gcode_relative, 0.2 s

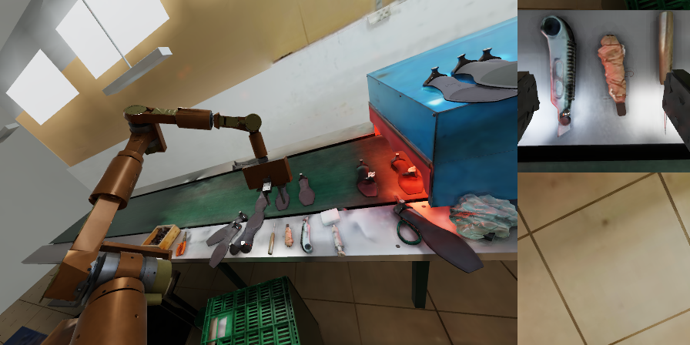R 524 -414 -344, 35 2 -94, 1 -100 -2, 84. L 636 427 209, -28 -12 -95, -45 90 1, 46. Base. Head 45 40. Camera 327 24 617, 52 71 -47, 59 -70 -40

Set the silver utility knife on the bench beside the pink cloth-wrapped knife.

T1 G91 G1 X0.4 Y0.4 Z0.1
T2 G91 G1 X-8.4 Y7.1 Z23.6 A-0.6 B-0.6 C0.3 S46.7
M100 (base) 0.0 0.0 0.3
